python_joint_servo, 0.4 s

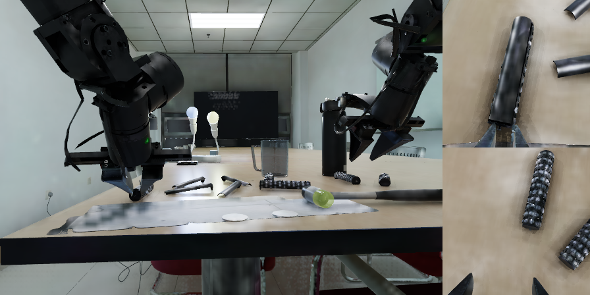R joints -1 115 87 -24 -9 -12, 523 -287 70, 59 15 -80, 23 -97 -2, 40. L joints -34 109 61 -5 -31 -36, 412 135 22, 69 15 -71, 22 -97 1, 10. Camera -46 -13 97, 100 2 -2, 2 -100 -1
right.servo_j([-0.022, 2.013, 1.520, -0.416, -0.157, -0.201])
right.gripper.move(0.040)
left.servo_j([-0.589, 1.903, 1.056, -0.087, -0.533, -0.624])
left.gripper.move(0.010)

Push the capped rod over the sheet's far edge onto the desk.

right.servo_j([-0.006, 2.059, 1.595, -0.439, -0.040, -0.078])
left.servo_j([-0.589, 1.914, 1.055, -0.088, -0.543, -0.622])
